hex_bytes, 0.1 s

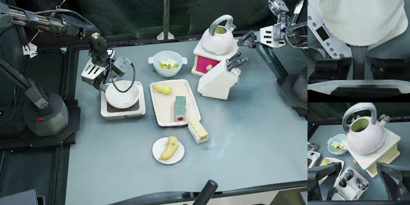R 316 589 821, -59 57 57, 80 37 46, 62. L -183 711 746, 0 100 1, -38 1 -92, 26. Camera 786, 0 73 68, 100 0 0

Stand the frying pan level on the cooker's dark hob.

800800800800800800000800800800800800800FFF
